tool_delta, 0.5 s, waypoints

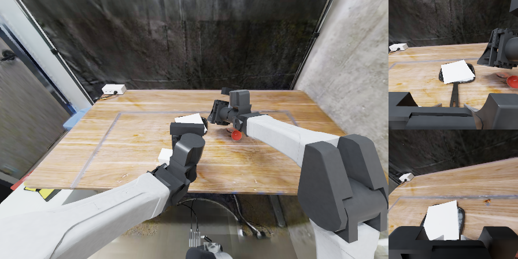R 79 440 479, -40 46 79, 90 37 24, 35. L -33 420 315, -2 31 95, 100 7 0, 44. Camera 539, -1 73 69, 100 1 0

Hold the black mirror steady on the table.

R517491488503503500501 L505494496503502492501
